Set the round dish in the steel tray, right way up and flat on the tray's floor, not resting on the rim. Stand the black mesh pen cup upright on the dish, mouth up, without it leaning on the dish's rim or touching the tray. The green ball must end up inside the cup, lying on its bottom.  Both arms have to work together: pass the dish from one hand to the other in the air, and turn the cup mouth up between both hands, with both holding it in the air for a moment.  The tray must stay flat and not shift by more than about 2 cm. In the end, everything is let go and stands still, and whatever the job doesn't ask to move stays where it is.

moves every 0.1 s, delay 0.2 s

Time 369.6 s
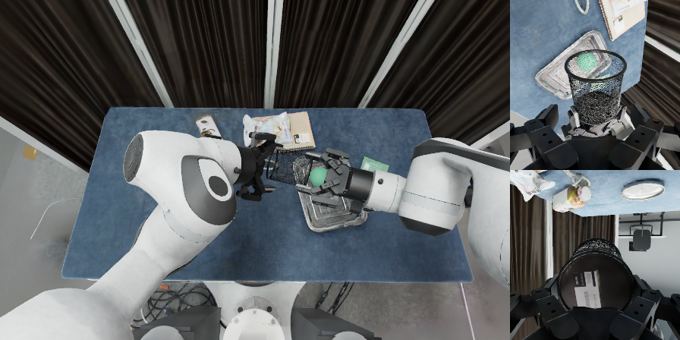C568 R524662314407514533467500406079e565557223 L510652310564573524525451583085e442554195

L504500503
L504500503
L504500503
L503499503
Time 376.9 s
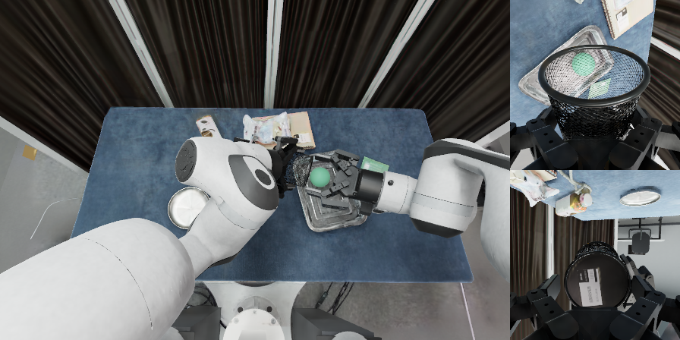C568 R530663313407517532467500406085e566557222 L523666315562574526526449582082e446555216

R517515503496502493500 L482503504522516505490
R516521506495503491500 L481503505523517505490
R515524507494503490500 L480502505523517505490
R515526508493503489500 L480502506524517506490
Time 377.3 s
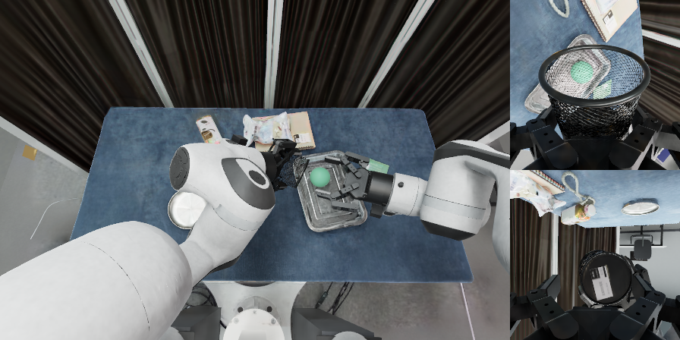C568 R536666313409523534466500406085e567557222 L520667316562573530540438568082e445555215

R514528509493502489500 L481502506524517506490
R512529510493502489500 L482501506524518505490
R511530510493502490500 L482501505524518505490
R510532510493502490500 L483501505524518504490
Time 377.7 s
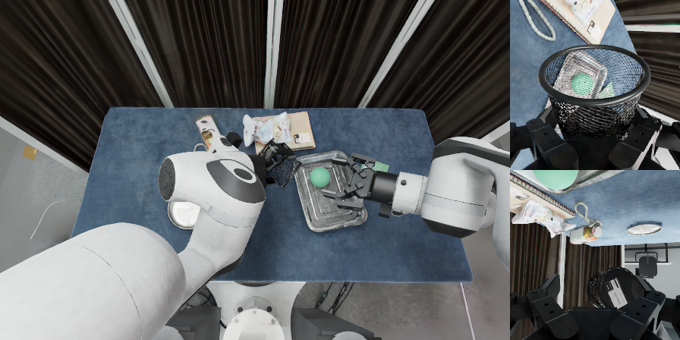C568 R542673314414536535462500407085e567557222 L514668317562570535554429545082e445555215

R510533510493502490500 L483500505524518504490
R511534511493502490500 L484500505524518504490
R511534511493502490500 L484499505524518504490
R511534511493502490500 L484498506524518504490
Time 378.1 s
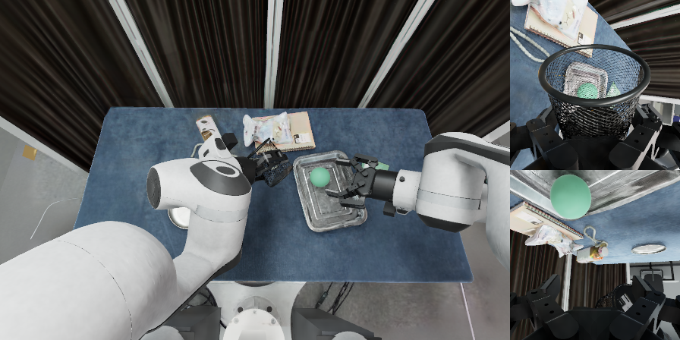C568 R547680317420548536459500409085e567557224 L509669318564566539565426519082e444555214

R511535511492502490500 L484498506524518504490
R510534510492502490500 L485498506524518503490
R509532509493502491500 L486498505523516503490
R506527508494501493500 L489498505519513502490
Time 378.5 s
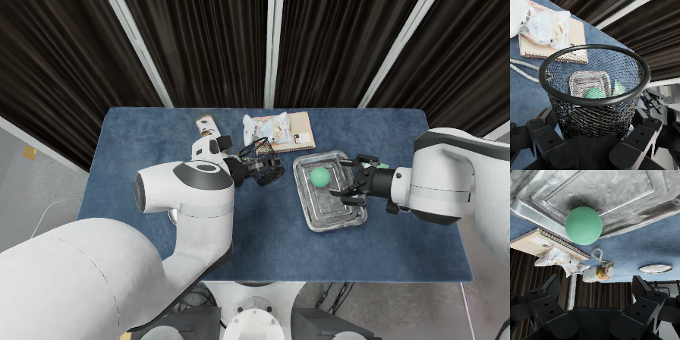C568 R551687319426557536457501410085e568558227 L504670319566563541571429494082e443555214

R504524506494501494500 L491497504516511501490
R503522505495501495500 L493496504514509500490
R502520505495501496500 L494496504513508500490
R502519504496501497500 L494496504512507499490
